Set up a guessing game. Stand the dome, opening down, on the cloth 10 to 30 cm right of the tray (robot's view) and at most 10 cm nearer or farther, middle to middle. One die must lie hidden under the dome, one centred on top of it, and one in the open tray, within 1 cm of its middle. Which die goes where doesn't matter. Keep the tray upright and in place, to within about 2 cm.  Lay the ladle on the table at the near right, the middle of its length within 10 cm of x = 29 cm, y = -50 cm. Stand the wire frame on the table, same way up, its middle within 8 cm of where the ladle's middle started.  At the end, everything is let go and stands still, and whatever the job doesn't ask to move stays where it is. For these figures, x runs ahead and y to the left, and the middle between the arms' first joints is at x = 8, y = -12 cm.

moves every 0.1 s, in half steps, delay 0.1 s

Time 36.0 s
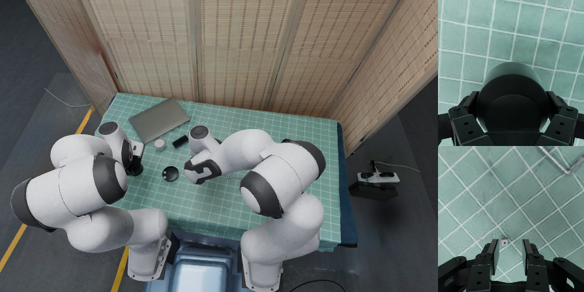C560 R490769371500600501563500422026e545629304 L408768372500600500494500400067e429624293

R546476492498514501500 L571504499
R551482492499514498500 L571504499
R553486493499514498500 L571504499
R552490491500514500500 L571504499
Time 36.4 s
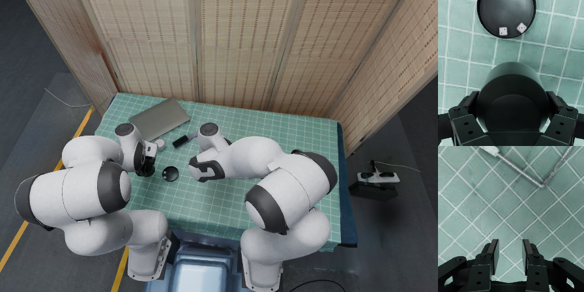C560 R499764370500600500555500416026e547626295 L422769372500600500494500400067e431624292

R552492494500514500500 L571504499
R553494493500514500500 L571504499
R552492494500514500500 L571504499
R553492493500514500500 L571506499
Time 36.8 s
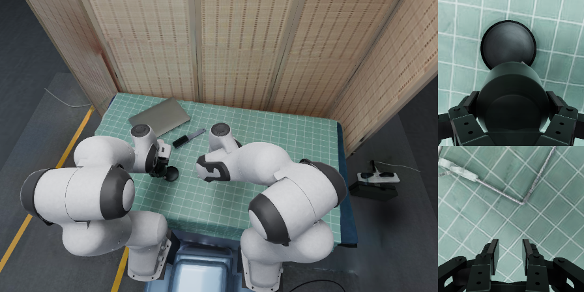C560 R510762369500600500545500411026e549625288 L437770372500600500494500400067e434624292

R553492493500512500500 L572506501
R551492492500512500500 L572506501
R549494493500510500500 L565504502
R541494495500508500500 L555506499
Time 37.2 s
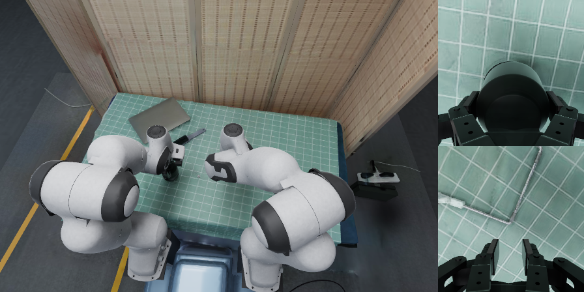C560 R521761368500600500536500407026e551625283 L451771371500600500494500400067e436624294

R532494496 L542504501
R517496497 L523504501
R513496495500504500500 L522502502
R516498496 L521502500
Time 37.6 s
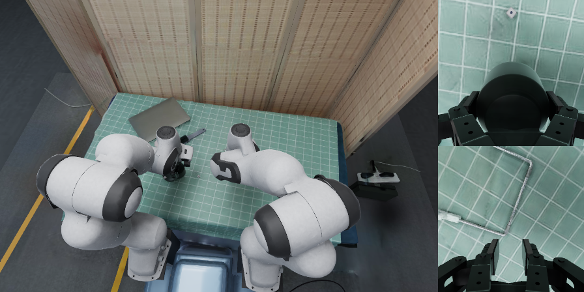C560 R526760368500600500533500406026e552624280 L459771371500600500494500400067e438624296

R519496496 L526502501
R515496498500502500500 L522502502
R511498496 L517504502
R511498496 L516504500
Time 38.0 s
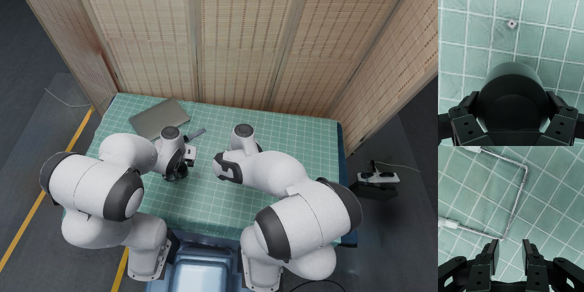C560 R529760368500600500531500405026e552624279 L463771371500600500494500400067e439625296

R511498496498502501500 L519502501
R512496498 L516502500
R508498498 L512502500
R503498498 L504502500
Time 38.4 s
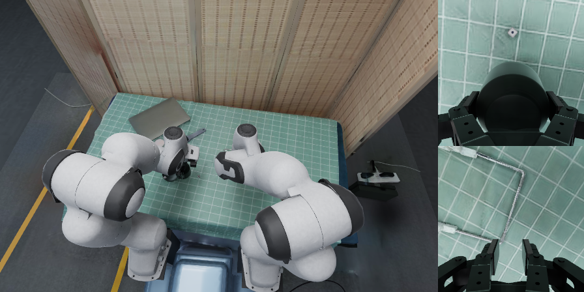C560 R532760367500600500530500405026e553624278 L465772371500600500494500400067e439625297

hold
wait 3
L528500500
L552500498
L571504496
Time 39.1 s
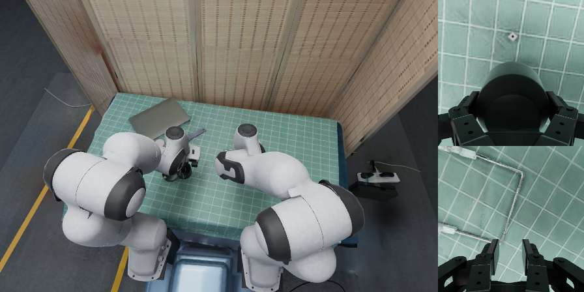C560 R532760367500600500530500405026e553624278 L468772371500600500494500400067e440625298

L564510496
L531508498
L523518501
L521526500
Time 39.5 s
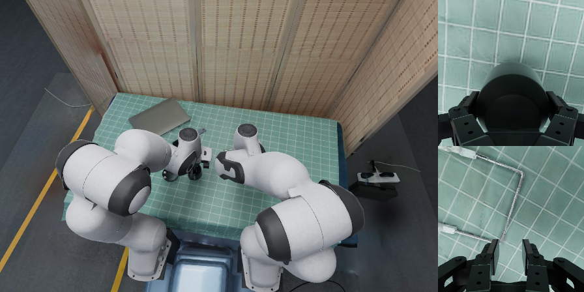C560 R532760367500600500530500405026e553624278 L479773370500600500494500400067e443626303

L527532499
L516518500
L504510502
L500514500
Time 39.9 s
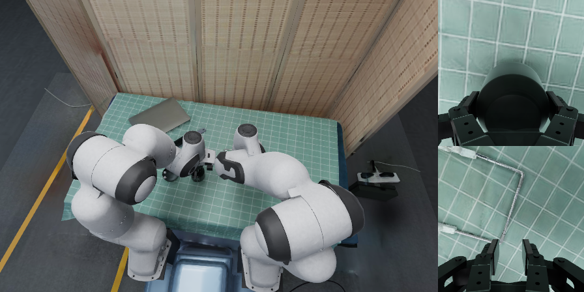C560 R532760367500600500530500405026e553624278 L483778370500600500494500400067e445627309

L500520500
L503520501
L502514503
L501514502
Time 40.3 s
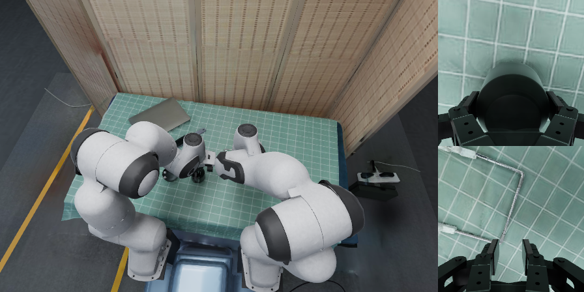C560 R532760367500600500530500405026e553624278 L483781370500600500494500400067e445628313

L500516500
L503512501
L503504501500500500518
L503500501500500500518
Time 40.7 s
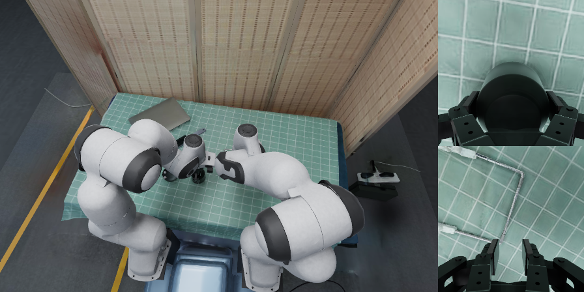C560 R532760367500600500530500405026e553624278 L483784370500600500494500400067e446629316

L499502498500500500518
L499502498500500500511
hold
hold
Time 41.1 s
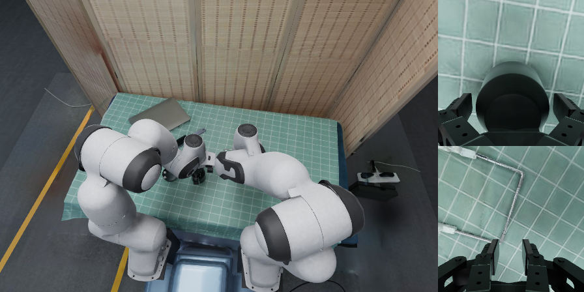C560 R532760367500600500530500405026e553624278 L483784370500600500494500400085e446629315

hold
L500470500
L500440500
L499438498
R482500501500502500534 L488444495
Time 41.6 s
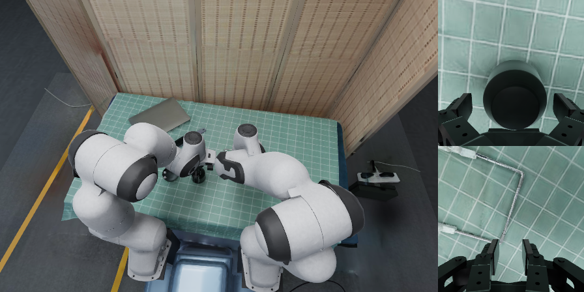C560 R532760367500600500530500405026e553624278 L484777371500600501494501400085e445627309

R464502502500504500534 L479450496
R463502503500504500530 L478448498
R457504506500506500522 L460460498
R452504509500508500514 L442486496
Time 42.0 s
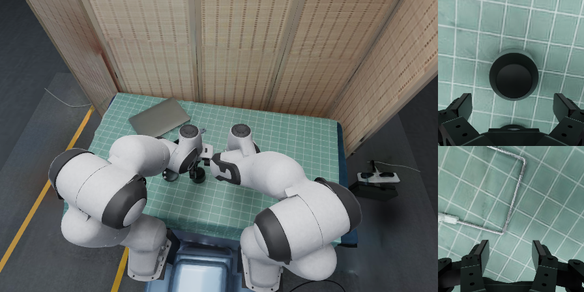C560 R526760367500600500528500404051e552624279 L480766371500600501494501400085e441625295

R435506507500508500505 L425496501
R437506506500508500500 L428492502
R443506509502510499500 L433492499
R441506510502510499500 L430494498
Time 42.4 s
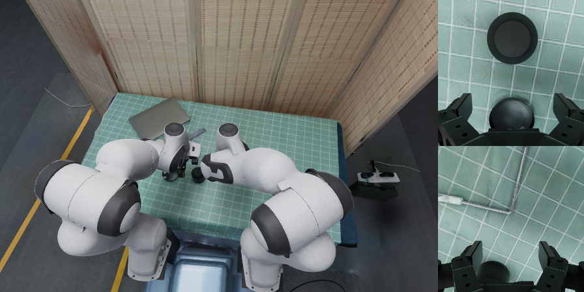C560 R514760368500600500522500402060e550625284 L466765371500600500494500400085e438624289

R438506508500510500500 L427494500
R439506507500510500500 L427494500
R440506509499510498500 L429494501
R440506509499512498500 L429494501
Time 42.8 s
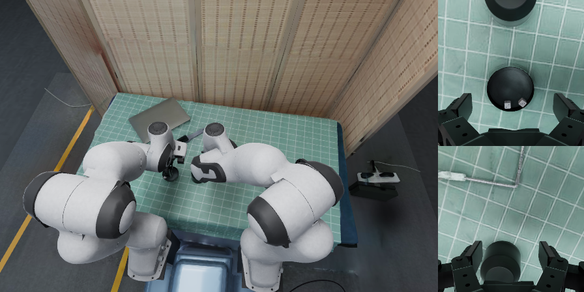C560 R501761368500600500514500401060e548625289 L451764371500600500494500400085e435624286

R440506509500512500500 L430494498
R440504509500510500500 L428496499
R441506506500510500500 L428494499
R439508507499512498500 L429494501
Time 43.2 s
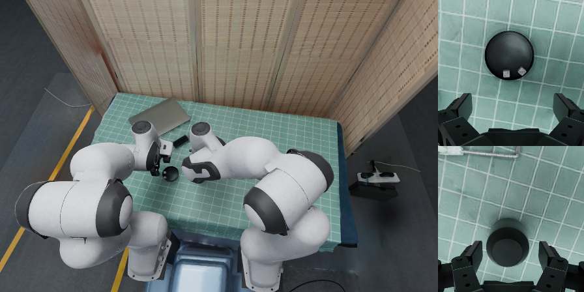C560 R489762369499600500506500400060e546627297 L436764372500600500494500400085e434624284

R440510509501512497500 L429494501
R440510509501512497500 L429494501
R440512509500510500500 L429494501
R443514509500510500500 L431496500
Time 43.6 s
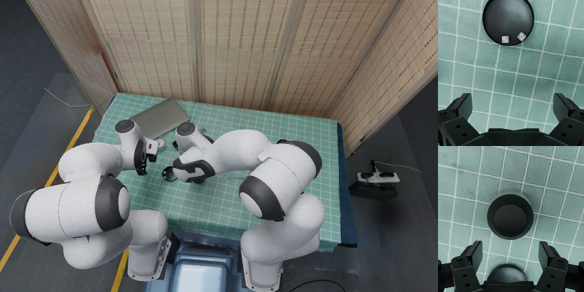C560 R476763370500600500498500400060e543629305 L422763372500600501494501400085e432624284

R443518509500510500500 L430496503
R442520508499510498500 L429496501
R443522509499510498500 L429494501
R444522511502510499500 L429494501
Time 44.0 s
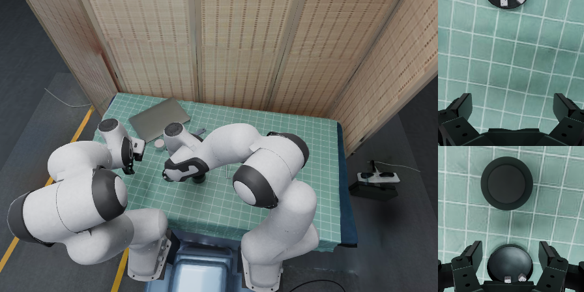C560 R464767370500600499491499400060e539633313 L407762372500600501494501400085e430624286

R450522510502508499500 L436496502
R458520508502506499500 L446498503
R465518508502506499500 L459498500
R482512508 L477498499
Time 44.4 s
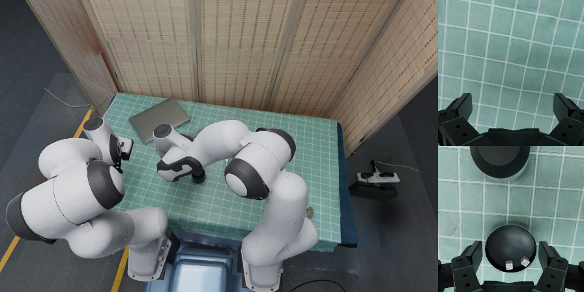C560 R454770371500600500485500401060e534638319 L395761373500600501494501400085e428624288

R487510505 L479498500
R488508507500502500500 L479498500
R482510505 L475498500
R485510506 L481498499
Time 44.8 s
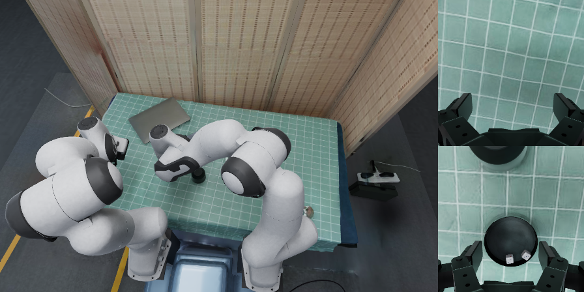C560 R451772371500600500484500401060e532640321 L390761373500600501494501400085e427624290

R488508507501502497500 L487498501
R490508506 L487498501
R487510505500502500500 L484498500
R490510506 L486498499
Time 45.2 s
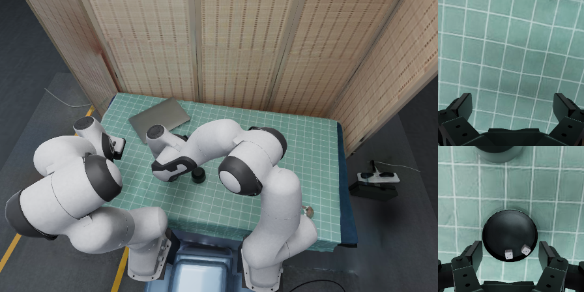C560 R448773371500600499483499401060e530641322 L387761373500600500494500400085e427624291

R495506507 L492498498
R498504505 L497500499
R499504503
R500504504
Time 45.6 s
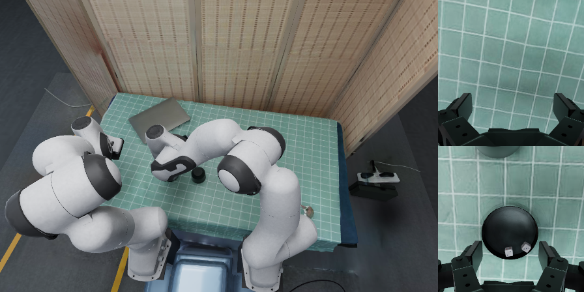C560 R447773372500600499482499402060e529642323 L386761373500600500494500400085e426624291

R500504504
R500504504
R500504504
R500504504
R499504503
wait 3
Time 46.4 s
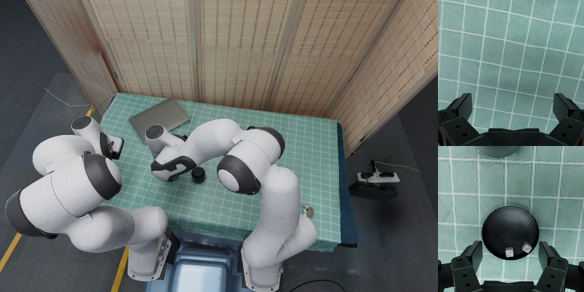C560 R447774372500600499482499402060e529643323 L386761373500600500494500400085e426624292

hold
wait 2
R492506502500502500460
R484512504500502500460
R476518507500502500463
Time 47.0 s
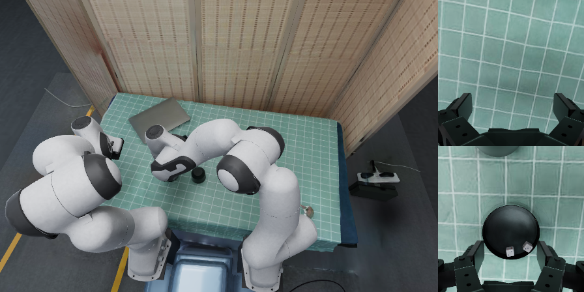C560 R446774372500600500482500402052e529643324 L386761373500600500494500400085e427624292

R478518506500502500472
R484516504502500499481
R492516502502500499490
R494518501
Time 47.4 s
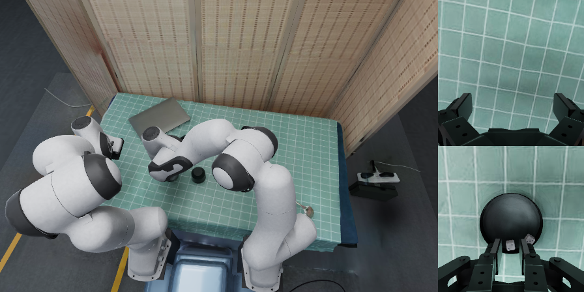C560 R442778373500600500481500402020e526647326 L386761373500600500494500400085e427624292

R495520503
R495520503
R497518502
R498514501
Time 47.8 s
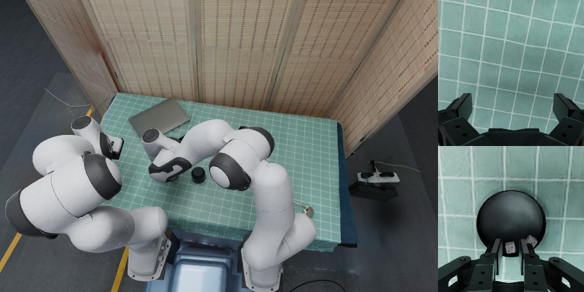C560 R441782373500600500481500402020e524649328 L386761373500600500494500400085e427624292

R500510500
R500512500
R500514500
R500512500
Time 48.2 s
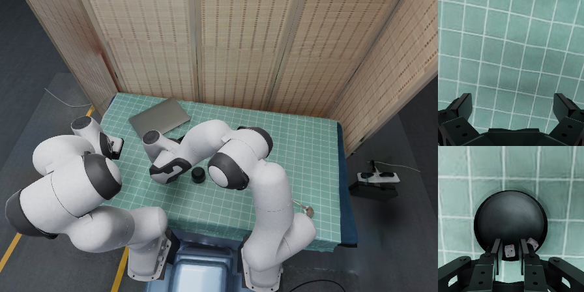C560 R441785373500600500481500402020e523650329 L386761373500600500494500400085e427624292

R499506503
hold
R498500501500500500481
R500502500499500498481
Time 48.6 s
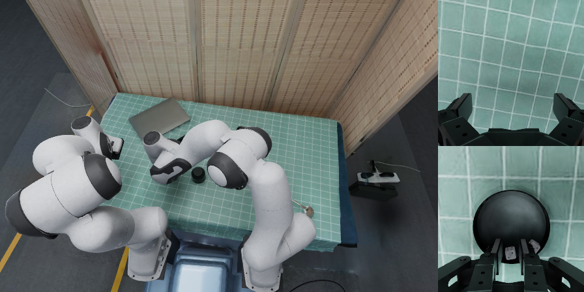C560 R441786373500600500481500402018e522651329 L386761373500600500494500400085e427624292

R500500500499500498484
R500500500500500500490
R502500499498500501490
R502500499498500501490
